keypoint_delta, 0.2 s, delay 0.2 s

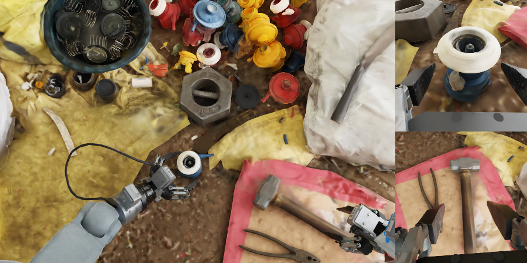R 307 1037 75, -45 85 27, 51 0 86, 59. L -21 1188 233, 70 47 55, 62 0 -79, 87. Camera 1222, 0 96 27, 100 0 0

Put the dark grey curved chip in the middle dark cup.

R500500500498500496502500504 L487482490502500496496500503
